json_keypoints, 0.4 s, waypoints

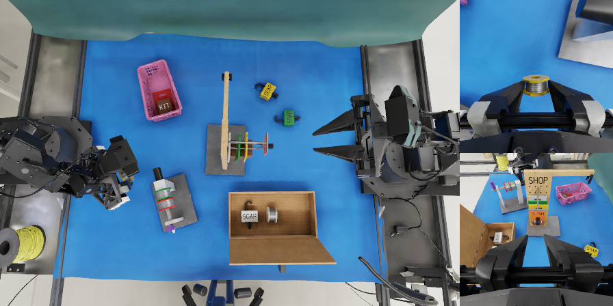R -3 -197 247, -1 90 -43, 100 1 0, 25. L -65 255 57, 14 -24 -96, -86 -51 1, 37. Camera -132 -15 771, 19 0 -98, 2 -100 1
{"right": {"points": [-1.1, -304.9, 299.1, -25.2, -197.0, 247.2, 20.1, -196.4, 247.3]}, "left": {"points": [-81.0, 284.6, 172.3, -89.4, 240.8, 57.3, -40.1, 270.0, 56.8]}}

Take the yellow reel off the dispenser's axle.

{"right": {"points": [-1.1, -305.0, 298.9, -24.5, -197.1, 247.0, 19.3, -196.5, 247.0]}, "left": {"points": [5.5, 235.6, 193.2, -12.6, 201.4, 77.2, 23.9, 230.2, 72.4]}}
